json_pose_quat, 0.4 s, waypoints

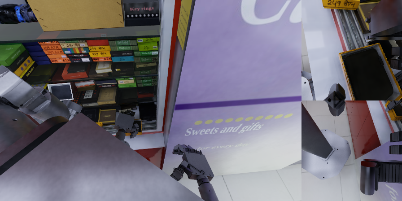R 287 46 167, -38 34 -86, -92 -8 38, 121, tips -60 -29 152, -101 -168 146, -76 -187 143, -6 -90 63. L 365 427 59, -8 -2 -100, 60 80 -6, 120, tips -60 51 145, -91 186 128, -69 212 123, -11 105 33. Base. Head 34 49. Camera 49 36 879, 54 37 -75, 57 -82 0
{"right": {"position": [0.287, 0.046, 0.167], "rotation": [0.014, 0.685, -0.678, -0.265], "gripper": 0.121, "thumb": [-0.060, -0.029, 0.152], "index": [-0.101, -0.168, 0.146], "middle": [-0.076, -0.187, 0.143], "ring": [-0.006, -0.090, 0.063]}, "left": {"position": [0.365, 0.427, 0.059], "rotation": [0.036, -0.315, -0.948, 0.021], "gripper": 0.120, "thumb": [-0.060, 0.051, 0.145], "index": [-0.091, 0.186, 0.128], "middle": [-0.069, 0.212, 0.123], "ring": [-0.011, 0.105, 0.033]}, "base": [0.000, 0.000, 0.000], "head": [0.599, 0.851]}

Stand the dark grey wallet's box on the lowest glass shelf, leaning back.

{"right": {"rotation": [0.014, 0.686, -0.678, -0.265], "gripper": 0.124, "thumb": [-0.060, -0.030, 0.151], "index": [-0.101, -0.167, 0.146], "middle": [-0.076, -0.186, 0.143], "ring": [-0.006, -0.090, 0.064]}, "left": {"position": [0.372, 0.411, 0.055], "rotation": [0.145, -0.308, -0.939, -0.043], "gripper": 0.124, "ring": [-0.011, 0.105, 0.032]}, "head": [0.597, 0.851]}
